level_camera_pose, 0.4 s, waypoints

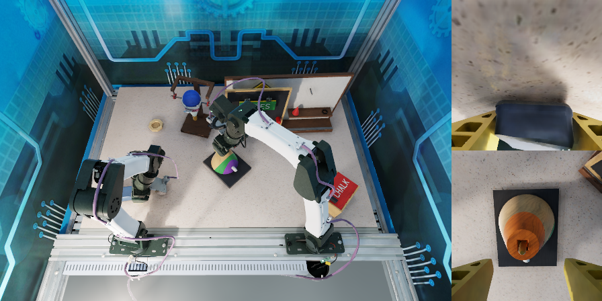R -1 795 478, -18 96 19, 73 0 69, 58. L -356 944 355, -49 87 -7, 17 1 -99, 51. Camera 961, -1 87 50, 100 1 0
R500699370482596519573500569058 L411736339451587493517501401051

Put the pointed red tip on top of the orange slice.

R509682374475591532579500561049 L411736339451587493517501401045
